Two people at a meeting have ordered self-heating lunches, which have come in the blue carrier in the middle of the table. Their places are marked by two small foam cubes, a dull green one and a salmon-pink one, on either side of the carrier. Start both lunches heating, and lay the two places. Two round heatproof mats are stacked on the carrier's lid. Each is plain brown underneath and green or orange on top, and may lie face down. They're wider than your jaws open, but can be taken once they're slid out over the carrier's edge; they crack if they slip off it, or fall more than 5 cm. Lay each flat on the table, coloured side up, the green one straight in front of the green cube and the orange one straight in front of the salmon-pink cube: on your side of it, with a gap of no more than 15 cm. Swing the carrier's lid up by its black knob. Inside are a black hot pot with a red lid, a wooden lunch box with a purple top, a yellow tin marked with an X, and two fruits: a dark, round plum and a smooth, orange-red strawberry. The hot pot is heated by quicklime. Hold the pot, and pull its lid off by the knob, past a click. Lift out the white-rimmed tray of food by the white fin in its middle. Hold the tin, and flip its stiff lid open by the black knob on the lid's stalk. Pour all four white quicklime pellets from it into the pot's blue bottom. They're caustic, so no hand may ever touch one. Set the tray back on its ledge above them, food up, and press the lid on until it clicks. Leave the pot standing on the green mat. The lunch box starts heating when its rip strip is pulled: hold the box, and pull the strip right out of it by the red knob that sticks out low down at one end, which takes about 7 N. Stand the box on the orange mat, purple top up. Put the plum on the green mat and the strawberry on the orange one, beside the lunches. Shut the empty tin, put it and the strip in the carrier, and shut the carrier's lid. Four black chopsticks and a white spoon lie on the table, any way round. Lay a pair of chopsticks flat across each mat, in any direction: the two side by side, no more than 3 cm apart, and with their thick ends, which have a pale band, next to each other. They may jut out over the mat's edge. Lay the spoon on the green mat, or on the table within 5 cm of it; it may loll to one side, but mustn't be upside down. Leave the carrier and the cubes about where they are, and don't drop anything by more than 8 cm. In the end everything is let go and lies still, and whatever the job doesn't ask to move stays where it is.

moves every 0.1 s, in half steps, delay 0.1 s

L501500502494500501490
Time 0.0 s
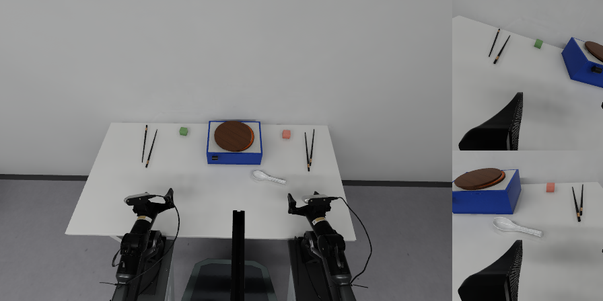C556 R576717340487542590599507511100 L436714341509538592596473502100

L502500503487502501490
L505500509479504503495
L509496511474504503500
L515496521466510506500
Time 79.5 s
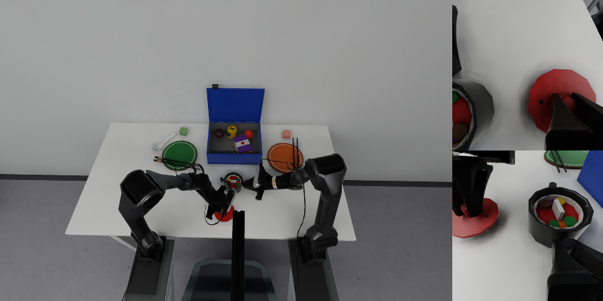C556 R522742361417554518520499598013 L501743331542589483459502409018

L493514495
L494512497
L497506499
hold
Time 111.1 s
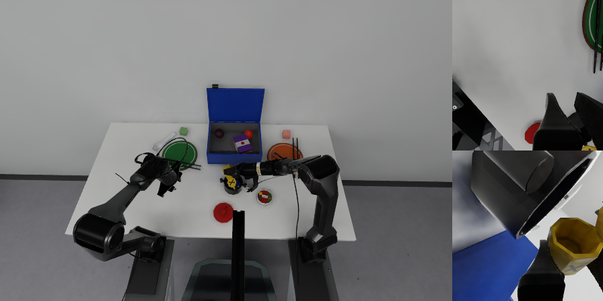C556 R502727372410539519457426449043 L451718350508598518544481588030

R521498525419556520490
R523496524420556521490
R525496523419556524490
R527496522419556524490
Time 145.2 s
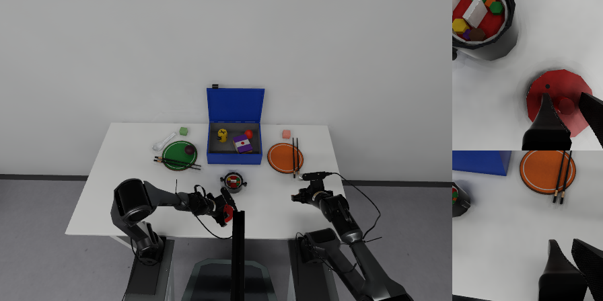C556 R577713341493583556599499513021 L500745331540590519544499410041

hold
hold
hold
L500500500501500502460
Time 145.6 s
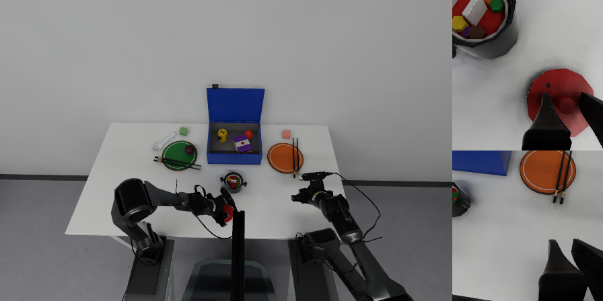C556 R577713341493583556599499513021 L500745331540590519544499410041

L500500500501500502460
L500500500500500500475
L500500500500500500483
L500500500500500500483
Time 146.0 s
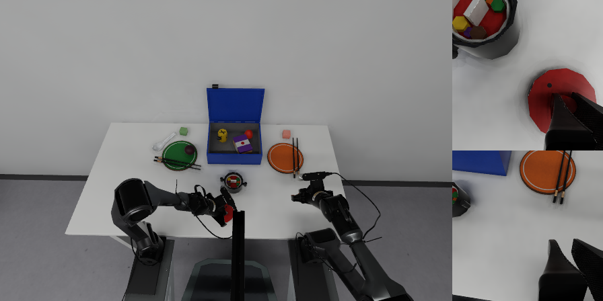C556 R577713341493583556599499513021 L500745332540590519545499410018

L500500500500500500483
L501470509
L499442519503498501490
L503410528
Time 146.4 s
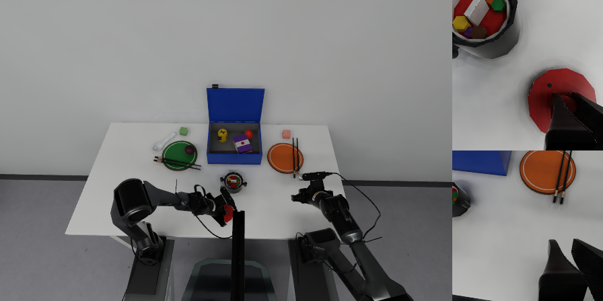C556 R577713341493583556599499513021 L499742332539590519545499411018

L509390534503494498490
L519406568502488499490
L525428599502480499490
L530458615502478499490
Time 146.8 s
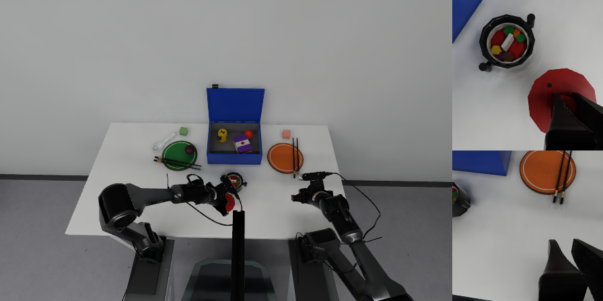C556 R577713341493583556599499513021 L502728342538590523551500414018

L531480612500480500490
L524494593500484500490
L519498577500488500490
L513496546501494497490
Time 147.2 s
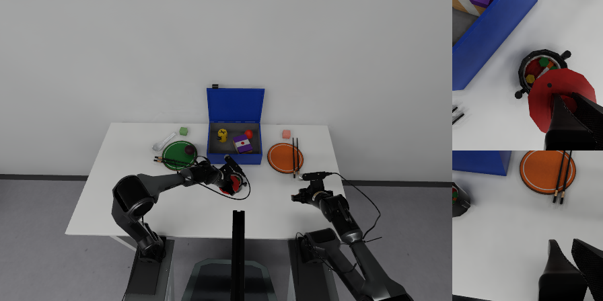C556 R577713341493583556599499513021 L506727359535590526560500420018

L508494521
L506492506
L506490503
L505490504
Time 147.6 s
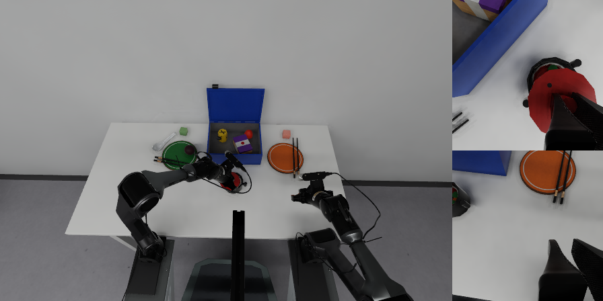C556 R577713341493583556599499513021 L506727361534590526561500421018

L506490506
L505490504
L504492502
L501496502
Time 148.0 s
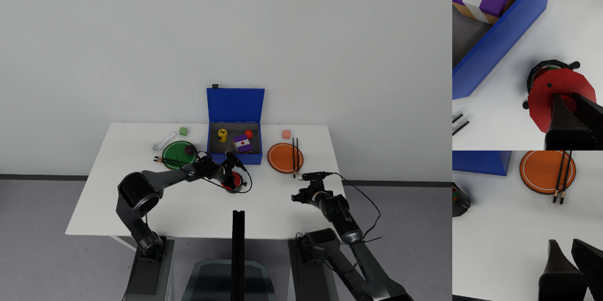C556 R577713341493583556599499513021 L507727361535590527561500421018

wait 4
L507512508493496509490
L516524516485494518490
L516532519484494521490
L508538514486496520490
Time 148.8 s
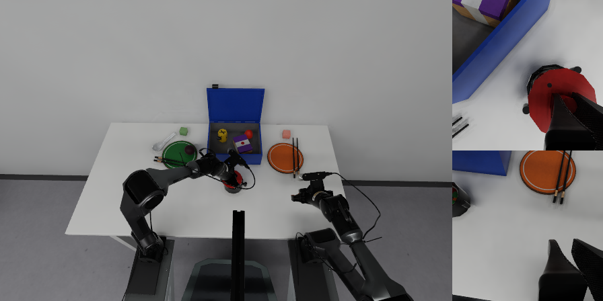C556 R577713341493583556599499513021 L509728364530593523563499422018

L503536505491498512490
L503532501495498507490
L504522502499498503490
L507514505503500498490
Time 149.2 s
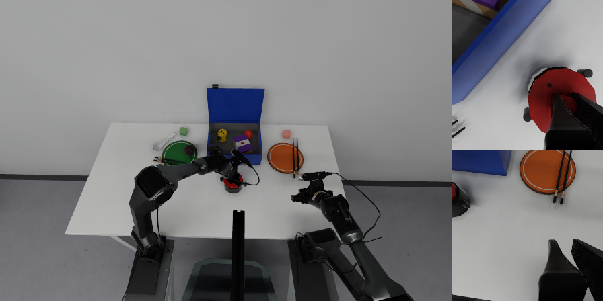C556 R577713341493583556599499513021 L509733365525595519564499423018

L506508503510500489490
L504508502518500483490
L499512498516500484490
L502508499515500486490
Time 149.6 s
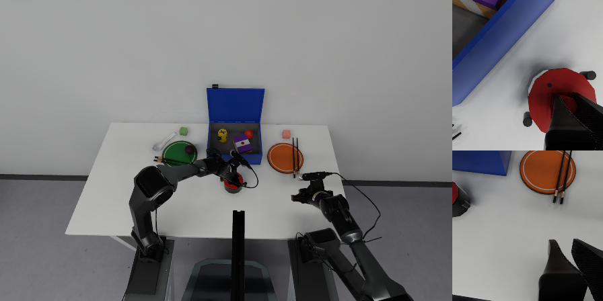C556 R577713341493583556599499513021 L510734365531592525564499423018

L499514498508500493490
L498522497
L498522497
L497520495
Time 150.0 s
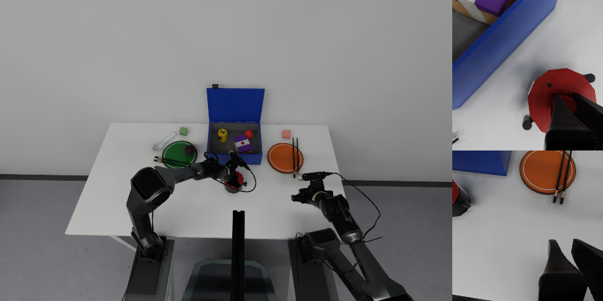C556 R577713341493583556599499513021 L511734366535589529564500423018

L497508495
L497496495
L489482490
L485468486
L479458480
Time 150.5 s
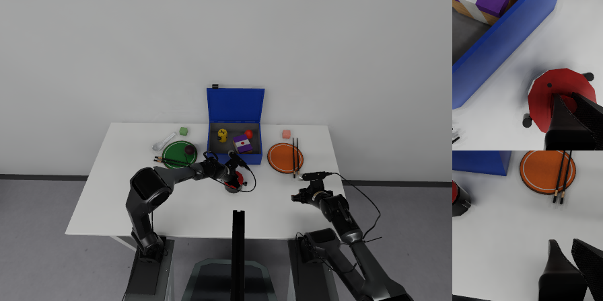C556 R577713341493583556599499513021 L510732365534590528564500423018

L474452476
L479470480
L485490486
L491504489
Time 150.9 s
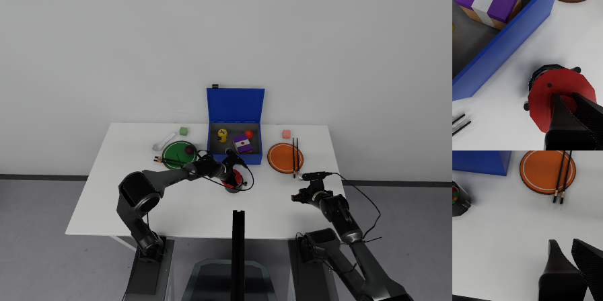C556 R577713341493583556599499513021 L507725363535589529564500423018

L493506492
L494504494
L496504493
L497504495
L498502497
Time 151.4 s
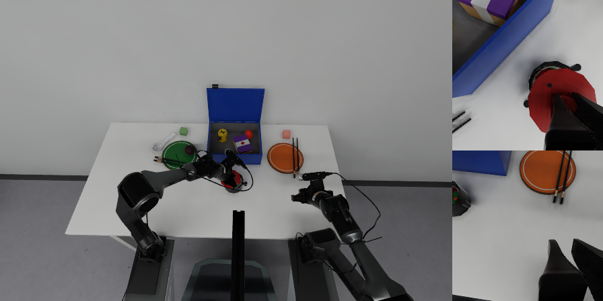C556 R577713341493583556599499513021 L506725362534590528564500423018

hold
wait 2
L511516507493502509490
L519530517487502517490
L523536519485502518490
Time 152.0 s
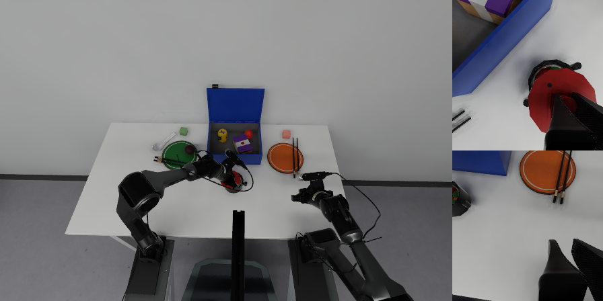C556 R577713341493583556599499513021 L507727363531592525564500423018

L519538517487504517490
L513532511492502510490
L511528510496502505490
L510518508502502499490
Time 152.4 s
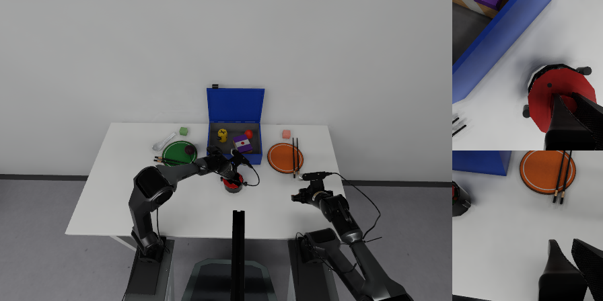C556 R577713341493583556599499513021 L509732364524595520563500423018

L511510510504502495490
L511506510513502486490
L506508506518502480490
L502510503517502481490
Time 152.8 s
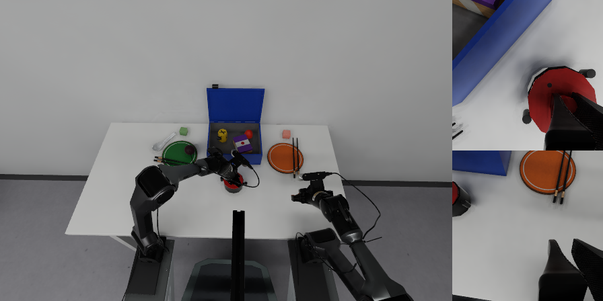C556 R577713341493583556599499513021 L510734365529593524563500423018

L502514503511502487490
L500522500504502495490
L497526499
L497526499
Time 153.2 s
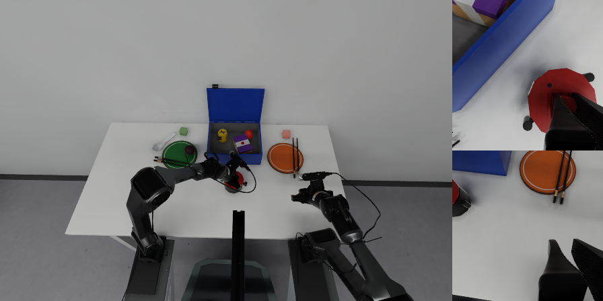C556 R577713341493583556599499513021 L511734365535589529562501422018

L497524499
L496512498
L496500498
L491484493
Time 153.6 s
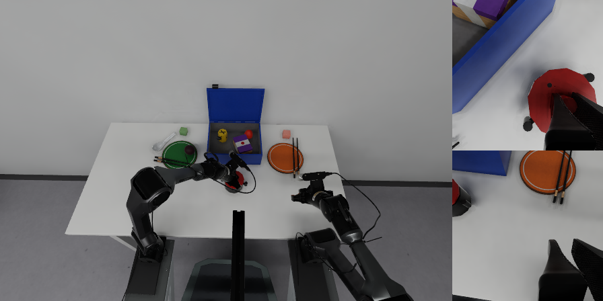C556 R577713341493583556599499513021 L511734366535589529562501422018

L487472489
L479456484
L475448482
L483462487
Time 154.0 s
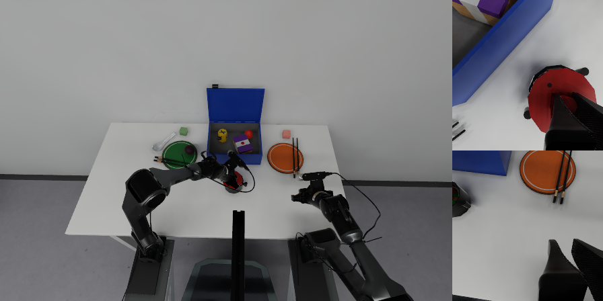C556 R577713341493583556599499513021 L508728363534590528562501422018

L490484492
L496498498
hold
hold
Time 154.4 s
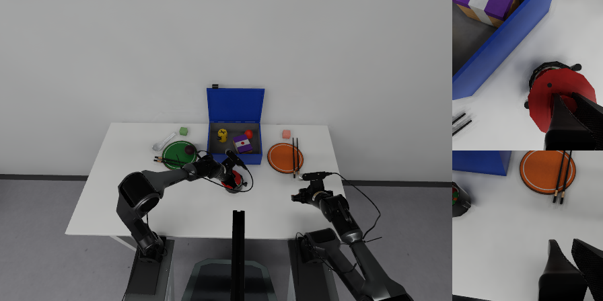C556 R577713341493583556599499513021 L507726362534590528562501422018

hold
L507514508493500509490
L517528513486498515490
L521534516485498518490
L517536513486500515490
L512532509492500510490
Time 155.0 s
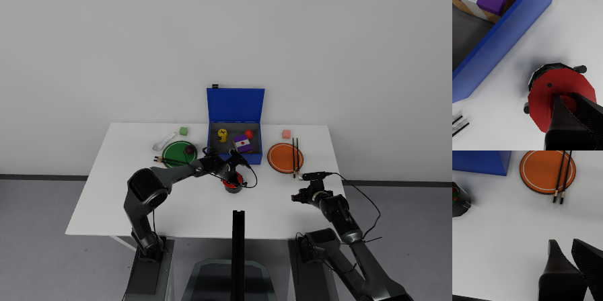C556 R577713341493583556599499513021 L509730364527594521563500422018

L509528507496500505490
L510520508
L512512512
L512506512508500490490
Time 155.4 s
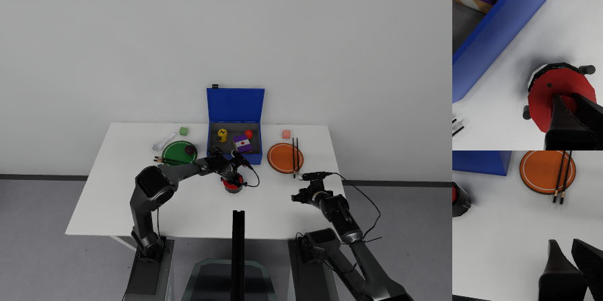C556 R577713341493583556599499513021 L510733364524595519563500422018

L510504508516500484490
L506506506517500481490
L502506503515500482490
L501512502510500489490
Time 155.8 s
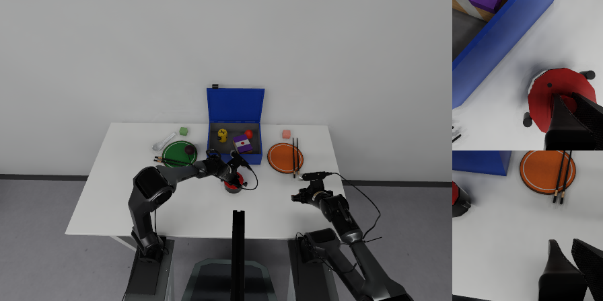C556 R577713341493583556599499513021 L510734365532591526563500422018

L500520500506500494490
L497524499
L496530498
L496528498
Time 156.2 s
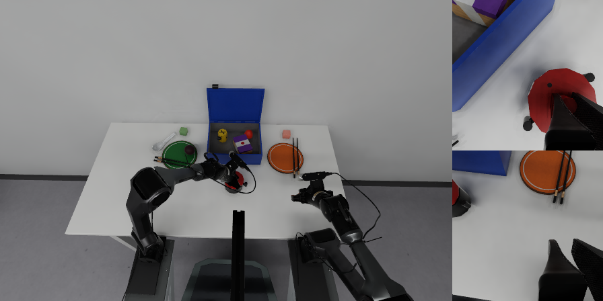C556 R577713341493583556599499513021 L511734365536588530563501422018

L495528496
L495518496496500505490
L495508496496500505490
L495498496496500505490
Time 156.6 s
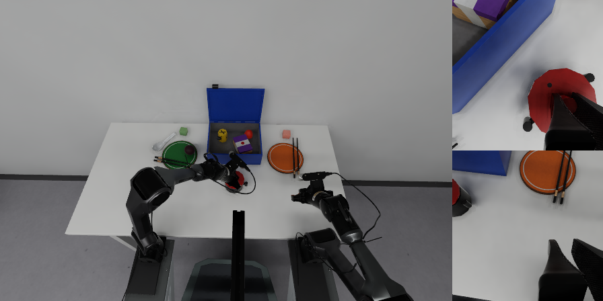C556 R577713341493583556599499513021 L511734366537588530563501422018

L495490496496500505490
L488476491
L483466487
L479458484
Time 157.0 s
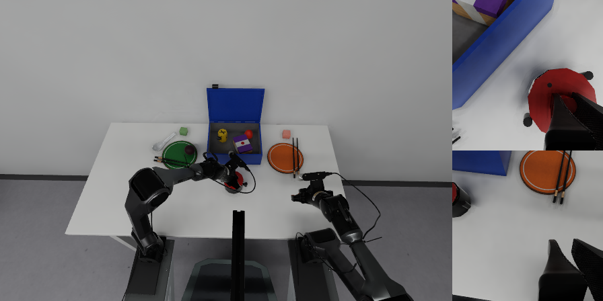C556 R577713341493583556599499513021 L509731364535589528563500422018

L478458483
L483474487
L491488493
L496498498
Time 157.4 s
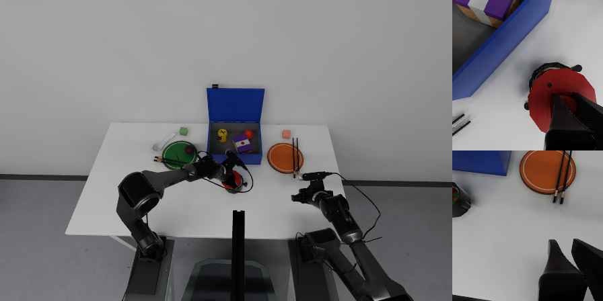C556 R577713341493583556599499513021 L507726362535589528563500422018

hold
hold
L509514507493500509490
L517528513485500518490
L522536517483500519490
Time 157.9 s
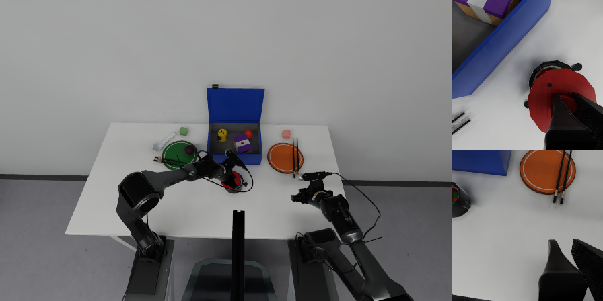C556 R577713341493583556599499513021 L508727362532591526563500422018

L520536514487500517490
L512532509492500510490
L509528507496500505490
L511518507
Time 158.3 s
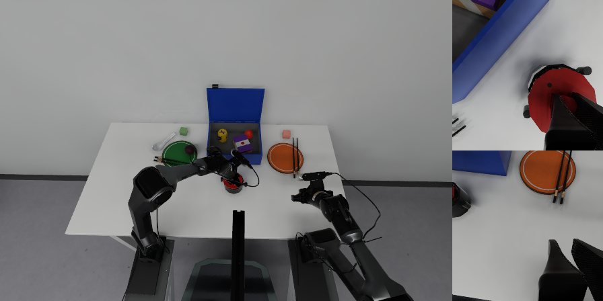C556 R577713341493583556599499513021 L509732364525595519562500422018

L513510511503500498490
L511506510510500489490
L509504507517500481490
L505506504517500481490
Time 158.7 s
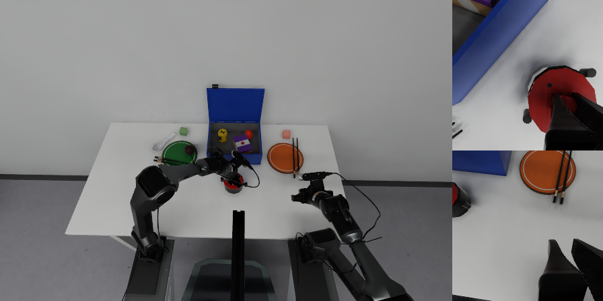C556 R577713341493583556599499513021 L510734364528593522563500422018

L504508502514500485490
L501516502508500490490
L500522500
L499528498
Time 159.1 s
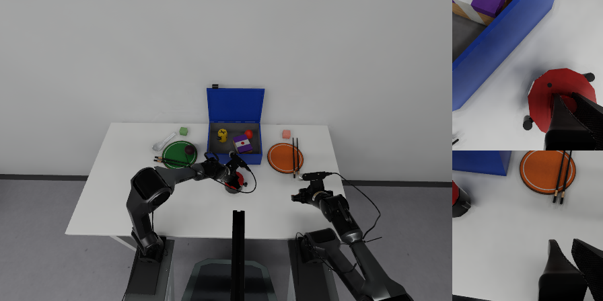C556 R577713341493583556599499513021 L511734365535589529563500422018

L497534499
L496532498
L495532496496500505490
L494520494494500506490
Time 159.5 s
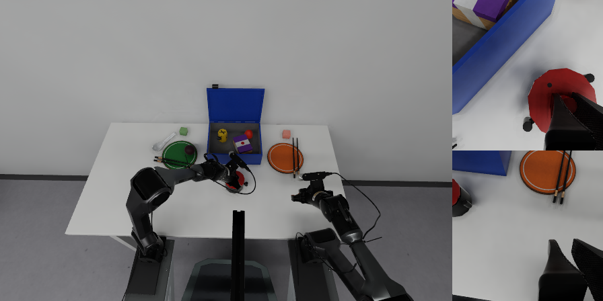C556 R577713341493583556599499513021 L511734366537588530563501422018

L494510494495500507490
L493502495495500507490
L495492496496500505490
L489478490
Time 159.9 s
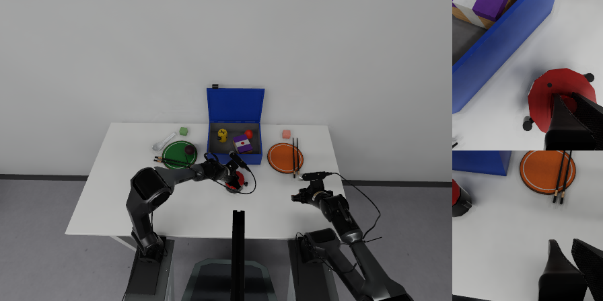C556 R577713341493583556599499513021 L511734365536589529563501422018

L483468487
L479458484
L477456481
L482472485
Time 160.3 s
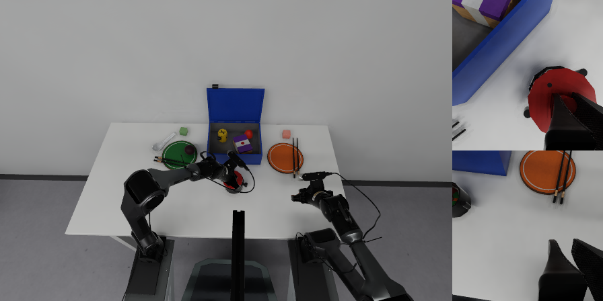C556 R577713341493583556599499513021 L508727363535589529563501422018

L490488492
L496498498
hold
hold
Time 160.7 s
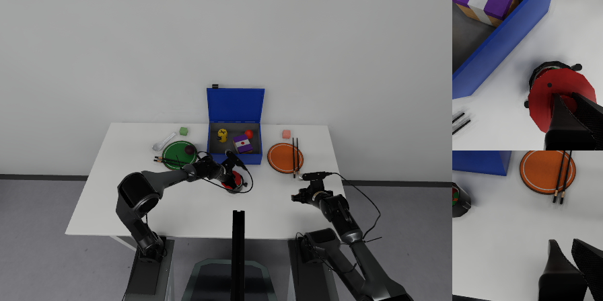C556 R577713341493583556599499513021 L507726362535589528563501422018

hold
L510514508492500510490
L520528514485502518490
L522536517483502519490
L519538512486502515490
L512532509492502510490
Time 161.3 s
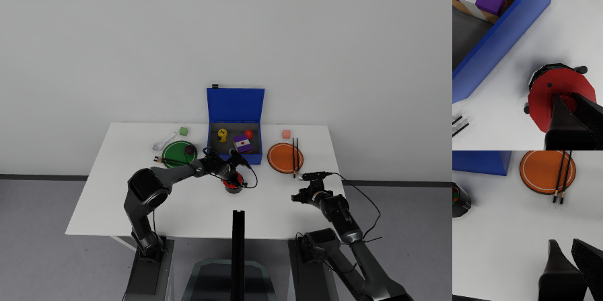C556 R577713341493583556599499513021 L509730364527594521562500422018

L511528507496500505490
L511518507500500500490
L512510509504500495490
L511506507511502487490
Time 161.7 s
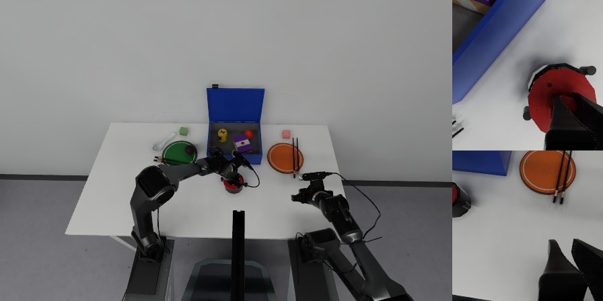C556 R577713341493583556599499513021 L510733364525595519562500421018

L507506505517502481490
L504508502517500481490
L503512501513500486490
L500520500505500493490
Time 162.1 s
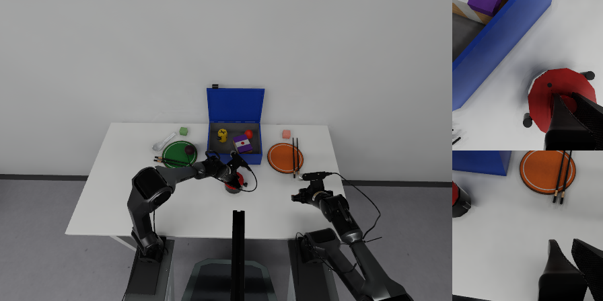C556 R577713341493583556599499513021 L511734365534590527562501421018

L499526498
L499524498
L498522497
L496522498
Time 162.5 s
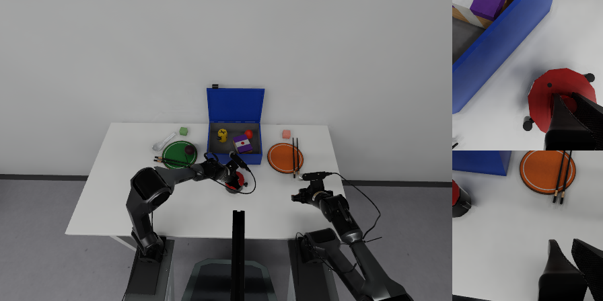C556 R577713341493583556599499513021 L511734365536589529561501421018

L496522498
L495522496
L495522496
L495522496
L495520496
L495520496
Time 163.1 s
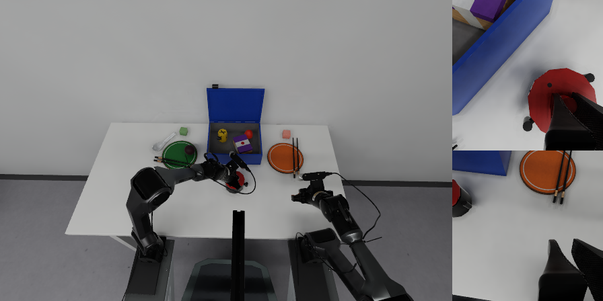C556 R577713341493583556599499513021 L512734365537588529561501421018

L494520494
L493518495496500505490
L493518495496500505490
L493518495496500505490
L491518493496500505490
L491518493496500505490
L493518495496500505490
L491518493496500505490
L494524494489500509490
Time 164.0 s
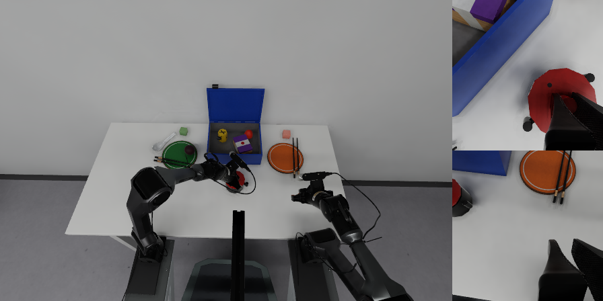C556 R577713341493583556599499513021 L512734365537588530561501421018

L494530494484500512490
L494530494484500512490
L490522492489500509490
L489522490491500508490
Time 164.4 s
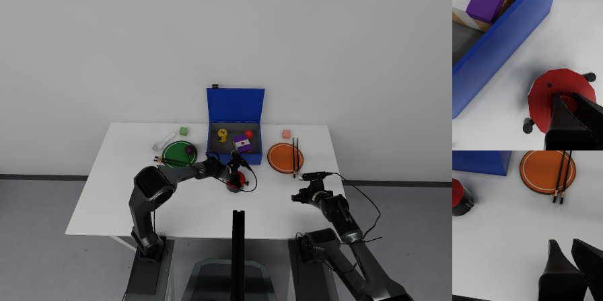C556 R577713341493583556599499513021 L513735366536589527561499421018

L488522488491498508490
L488522488491498508490
L487522489491498508490
L487522489492500507490
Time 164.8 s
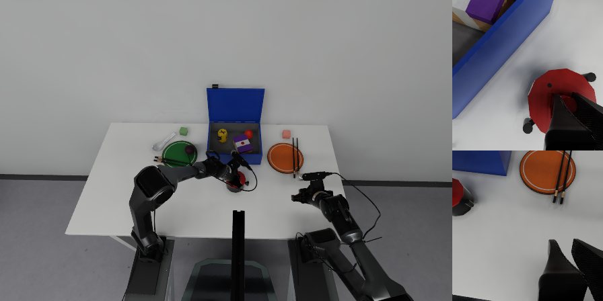C556 R577713341493583556599499513021 L513735366536589527561499421018

L488522488492500507490
L488522488492500507490
L488522488492498507490
L488522488491498508490
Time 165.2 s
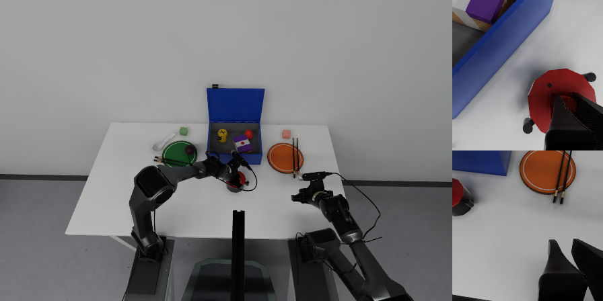C556 R577713341493583556599499513022 L513735366537589527561499421018

L488524488491500508490
L488522488492500507490
L488522488492500507490
L488524488492498507490
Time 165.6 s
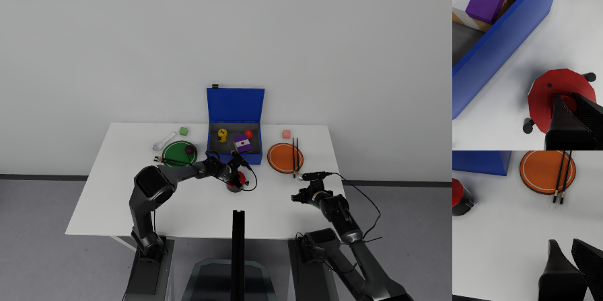C556 R577713341493583556599499513022 L513735366537589526561499421018

L488522488492498507490
L488522488492498507490
L487524489491498508490
L487524489492498510490
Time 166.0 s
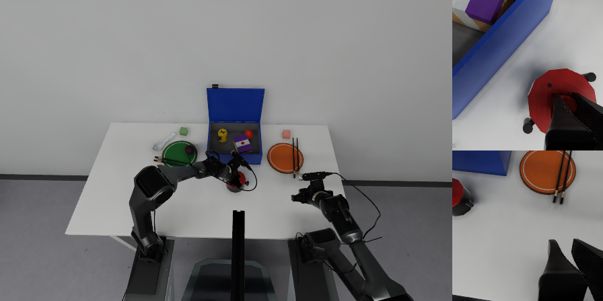C556 R577713341493583556599499513022 L513735366537589526561499421018

L488524488492498510490
L488522488492498507490
L488522488492498507490
L488524488492500507490
